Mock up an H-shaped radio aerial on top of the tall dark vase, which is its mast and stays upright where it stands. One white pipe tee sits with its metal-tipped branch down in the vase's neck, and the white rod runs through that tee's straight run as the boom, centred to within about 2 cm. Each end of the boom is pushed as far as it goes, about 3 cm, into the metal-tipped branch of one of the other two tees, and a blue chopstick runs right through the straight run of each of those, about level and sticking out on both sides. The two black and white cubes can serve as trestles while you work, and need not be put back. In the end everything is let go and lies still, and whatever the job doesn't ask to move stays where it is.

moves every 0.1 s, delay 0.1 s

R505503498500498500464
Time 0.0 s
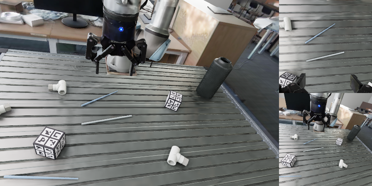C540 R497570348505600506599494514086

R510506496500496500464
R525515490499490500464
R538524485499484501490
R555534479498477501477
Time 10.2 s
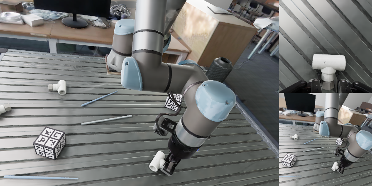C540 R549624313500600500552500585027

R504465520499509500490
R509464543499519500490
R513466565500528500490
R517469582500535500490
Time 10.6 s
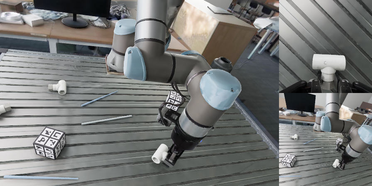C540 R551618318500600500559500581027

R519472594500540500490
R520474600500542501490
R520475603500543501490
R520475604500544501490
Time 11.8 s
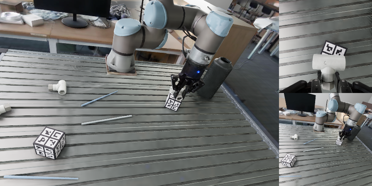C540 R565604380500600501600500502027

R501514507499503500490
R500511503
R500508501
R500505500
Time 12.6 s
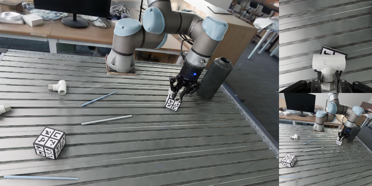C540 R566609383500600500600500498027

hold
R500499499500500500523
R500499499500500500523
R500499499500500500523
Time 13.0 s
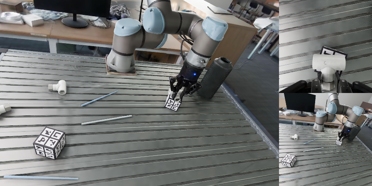C540 R566609383500600500600500498027

R500499499500500500523
R500499499500500500517
hold
hold
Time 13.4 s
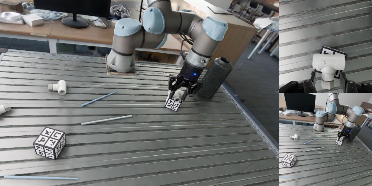C540 R566609382500600500600500498050

hold
R500493500
R500487500
R492477499500502500500
R484469498500504500500
R462475495500510500490
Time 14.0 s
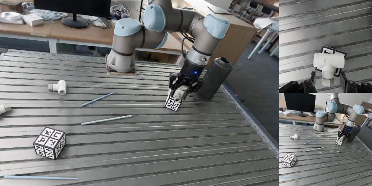C540 R565606382500600500600500498050

R442484492500515500490
R422495489500520500490
R408505488500523500490
R400511487500526500500
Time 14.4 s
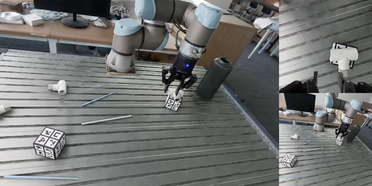C540 R553601380500600500599500487040

R396515487500527500500
R394516487500527500500
R393517487500528500500
R392517487500528500500
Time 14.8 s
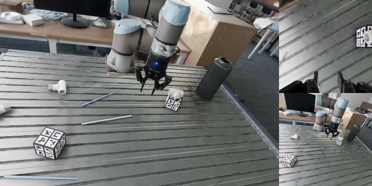C540 R528604377500600500594500465040

R392517487500528500500
R397516488500526500500
R403515489500525500500
R417513491500521500500
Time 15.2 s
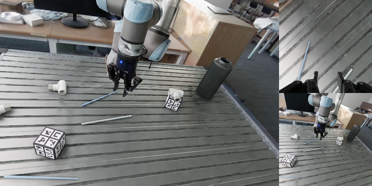C540 R502608374500600500583500445040

R429511492500518500500
R445508494500514500500
R458507495500511500500
R470505496500508500500
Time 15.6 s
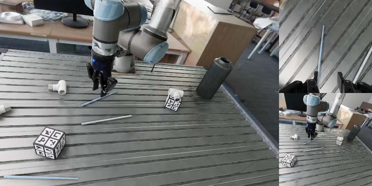C540 R484610372500600500573500432040

R478504497500505500500
R485503498500504500500
R489502498
R493501499
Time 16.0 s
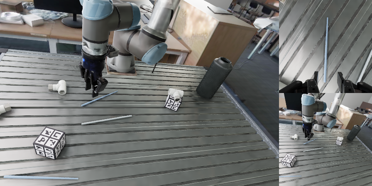C540 R478611372500600500570500428040

R495501499
R497500499
hold
hold
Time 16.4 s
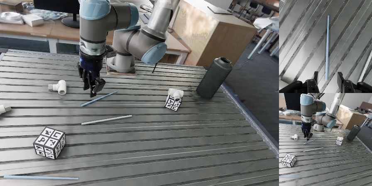C540 R477612372500600500569500428040

hold
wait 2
R500507500500500500482
R500513501500500500482
R500524501500500500482
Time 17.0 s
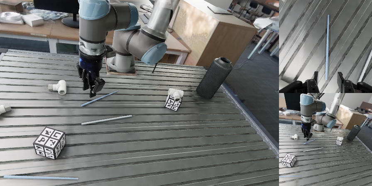C540 R476612371500600500569500427040

R501533502
R501533502500500500495
R501532502
R501525502
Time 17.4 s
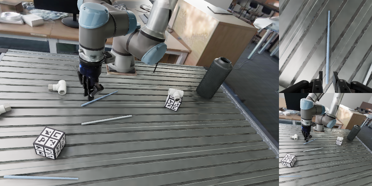C540 R476618371500600500569500427022

R501520501
R501515501
R501511501
R501508501
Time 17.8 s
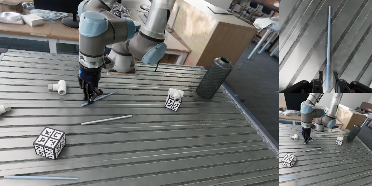C540 R476624371500600500569500427022

R501505501
R501503501
R501502501
R501501501
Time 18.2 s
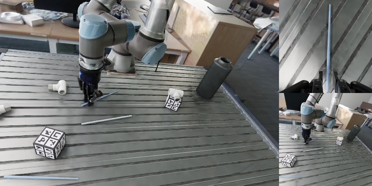C540 R476625371500600500569500427022

hold
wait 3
R500500500500500500478
R500501500500500500478
R500501500500500500478
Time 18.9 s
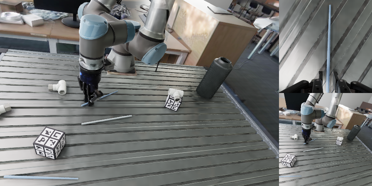C540 R476625372500600500569500427022

hold
R500500500500500500490
R500500500500500500495
R500500500500500500495
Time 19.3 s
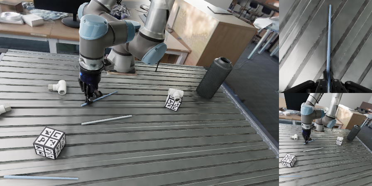C540 R476625372500600500569500427005

R500500500500500500495
R500494500
R500487500
R509475506500506500495
R518465511500512501495
R538461523500525500495
R556460535500536500495
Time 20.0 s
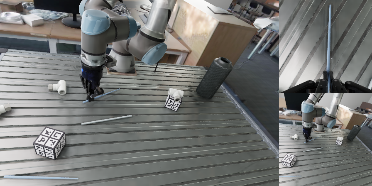C540 R478621373500600500566500424005

R570462544500545500495
R579464550500550500495
R577468550500550500495
R573472547500547500495
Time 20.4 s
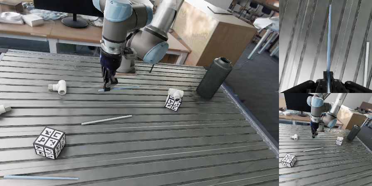C540 R494611382500600500536500407005

R563483538500537500495
R555493529500528500495
R547501519500518500495
R541505512500511500495
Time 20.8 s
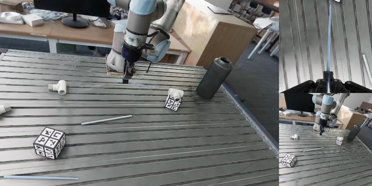C540 R510606391500600501504501400005

R535505507500506500495
R530504503
R524502502
R519501501
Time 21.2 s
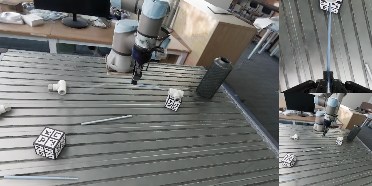C540 R519607393500600501497501400005

R514500500
R510499499
R507499499
R505499499
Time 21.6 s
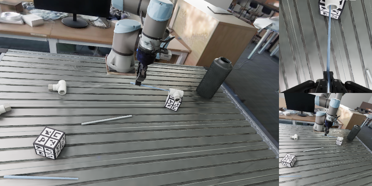C540 R523608393500600501496501400005

R503499499
R502499499
hold
hold
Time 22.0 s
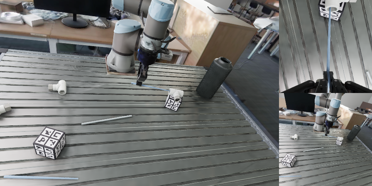C540 R524608393500600501496501400005

hold
R503499499
R507499500
R512500500
R516500499
R516500499
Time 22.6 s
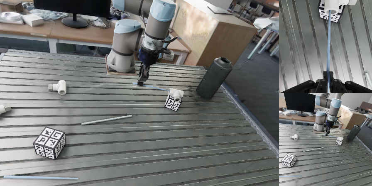C540 R525607393500600501496501400005

R516500499
R513500500
R510500500
R507501500
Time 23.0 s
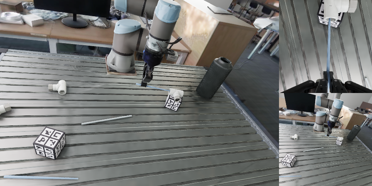C540 R529607392500600501496501400005

R505501500
R503501500
hold
hold
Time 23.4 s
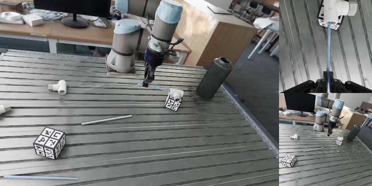C540 R531607392500600501496501400005

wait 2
R504500501
R508500501
R516500500
R523500500
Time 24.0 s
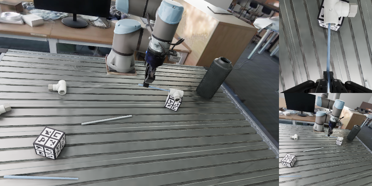C540 R532608392500600501496501400005

R529500500
R533500500
R536500500
R537500500
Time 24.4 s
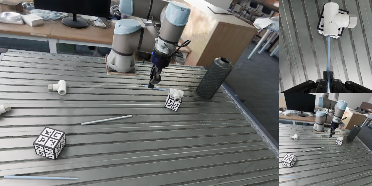C540 R537608392500600501496501400005

R537500500
R537500500
R533500500
R529500500
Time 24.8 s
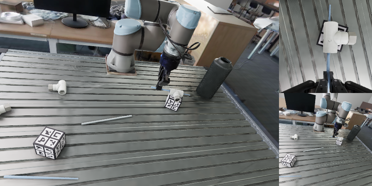C540 R547608392500600501496501400005

R522500500
R517500500
R512500499
R509500499
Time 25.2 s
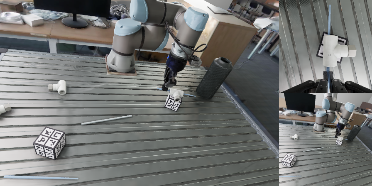C540 R553608392500600501496501400005

R506499499
R504499500
R503499500
hold
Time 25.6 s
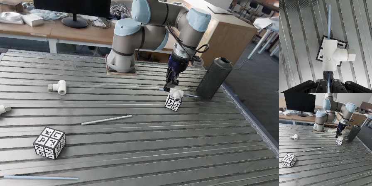C540 R554608392500600501496501400005

hold
hold
hold
hold
R500500500500500500517
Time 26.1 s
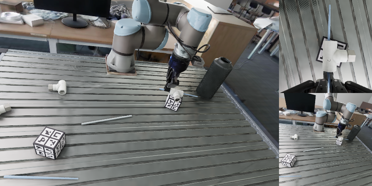C540 R555607392500600501496501400005

R500500500500500500517
R500500500500500500517
R500500500500500500517
R499500500500500500507
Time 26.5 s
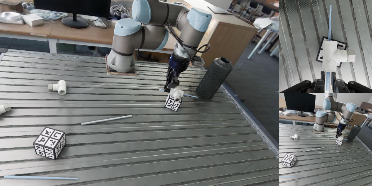C540 R555607392500600501496501400018

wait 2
R500493500
R500487500
R492476497500504500500
R484468494500508500500
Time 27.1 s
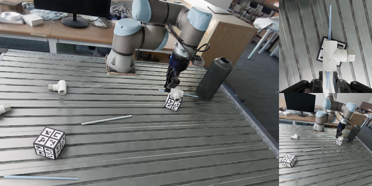C540 R555606392500600501496501400022

R462473487500519500528
R442481480499528500528
R422492474499538500528
R409500470499544500528
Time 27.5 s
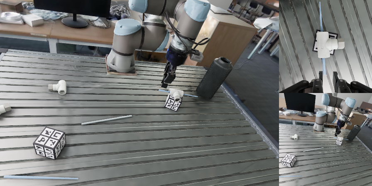C540 R547600389500600500483500401028

R400507468500548500515
R396509467500551500500
R394511467500552500500
R393511466500552500500
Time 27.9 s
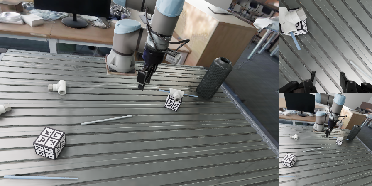C540 R524600381500600500447500415050

R392512467500552500500
R392512467500552500500
R392511465500552500500
R392511465500552500500
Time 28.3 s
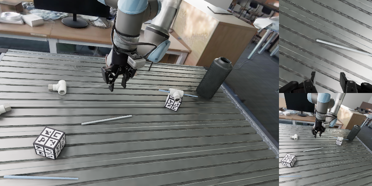C540 R501603374500600500419500441050

R392511465500552500500
R391512465500552500500
R391512465500553500500
R391512465500553500500
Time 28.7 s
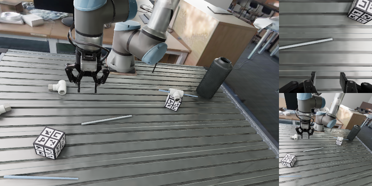C540 R472606365500600500401500487050

R391512465500553501500
R392512465500552501500
R396512466500550501500
R401511468500548500500
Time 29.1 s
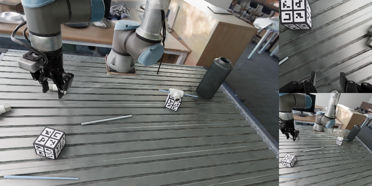C540 R449608359500600500403500525050

R414510472500541500500
R426509476500536500500
R443507481500528500500
R456506485500521500500
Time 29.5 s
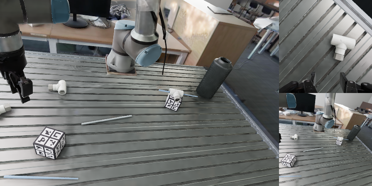C540 R424610351500600500422500562050

R468505489500515500500
R477503492500511500500
R484503495500508500500
R489502496500506500500
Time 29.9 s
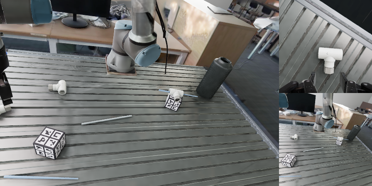C540 R415612348500600500432500573050

R493502498500504500500
R495501498
R497501499
R498501499
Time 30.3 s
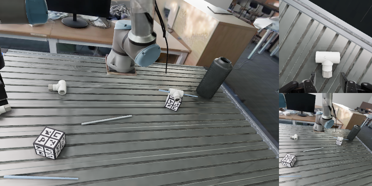C540 R413612348500600500435500576050

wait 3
R500506500
R500511500
R500520499
R501528499
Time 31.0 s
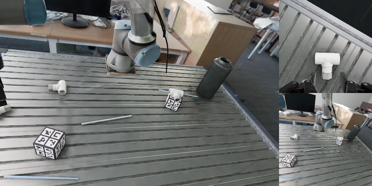C540 R413613347500600500435500576050

R501528500
R501527500
R501522500
R501517500
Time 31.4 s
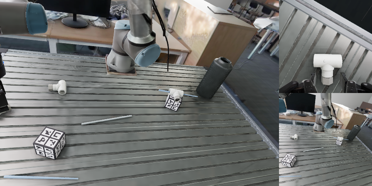C540 R412619347500600500435500576050

R501512500
R501509500
R501506500
R501505500
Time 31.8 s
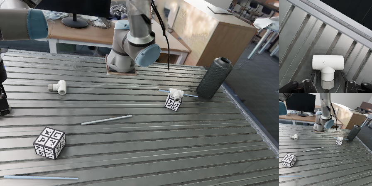C540 R412623347500600500435500576050

R501503500500500500460
R501503500500500500460
R501502500500500500460
hold
